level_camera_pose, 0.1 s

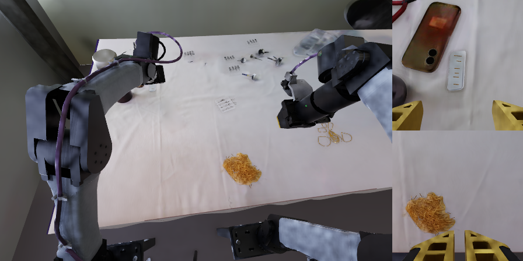R 274 376 255, -3 97 24, 99 0 13, 5. L -159 462 519, -17 70 69, 97 1 23, 57. Camera 584, 5 86 51, 100 -6 0
R568594314497597524599500513005 L460616380483570569597501523057

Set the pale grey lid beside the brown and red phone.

R568594314497597524599500513004 L460617379483571568597501523058
